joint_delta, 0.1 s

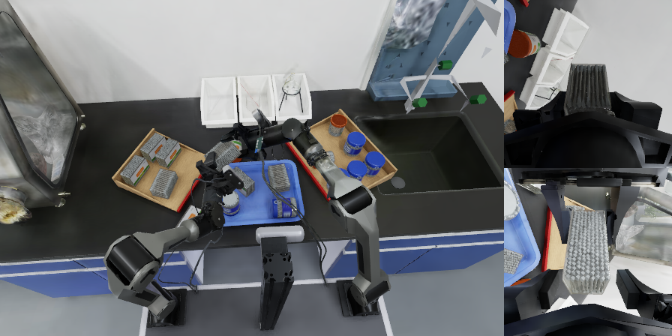R joints 26 121 -114 53 57 21, 421 75 261, 18 83 -52, 10 51 85, 70. L joints -43 89 -40 -54 -51 95, 384 126 236, 99 -6 -10, 12 50 86, 46. Camera -174 33 1032, 55 -2 -83, -5 -100 -1

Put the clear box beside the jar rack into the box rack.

R469456550508521470503 L500501501500497501483
